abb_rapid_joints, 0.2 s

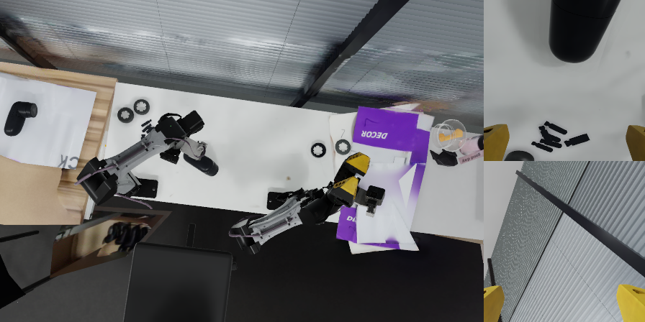R joints -58 22 33 57 -22 113, 99 -351 538, 50 -9 86, 74 -47 -48, 79. L joints -46 84 64 -73 1 61, 164 142 117, -3 3 -100, -96 28 4, 82. Camera 6 -6 1390, 10 -7 -99, 10 -99 8
T_ROB_R: MoveAbsJ [-57.8,22.2,33.1,57.1,-21.8,113.3], vmax, fine, tool0;
T_ROB_R: g_MoveTo 79.4;
T_ROB_L: MoveAbsJ [-45.9,84.0,64.5,-72.8,0.6,60.9], vmax, fine, tool0;
T_ROB_L: g_MoveTo 82.1;

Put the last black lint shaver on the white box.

T_ROB_R: g_MoveTo 79.7;
T_ROB_L: MoveAbsJ [-53.9,86.3,68.2,-72.8,0.5,56.5], vmax, fine, tool0;
T_ROB_L: g_MoveTo 86.0;
